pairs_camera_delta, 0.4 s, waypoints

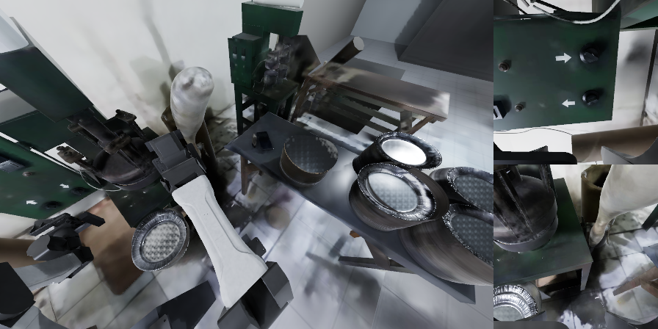R -223 31 514, -46 -13 88, 80 -49 35, 74. L -810 248 561, -75 -51 42, -1 64 77, 68. Camera 674, 0 -57 -82

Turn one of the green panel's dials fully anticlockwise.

R: position x=+0 y=+0 z=+0 | L: position x=-41 y=+4 z=+43 rotation rx=-11.0 ry=-7.4 rz=+11.2 grip=+1
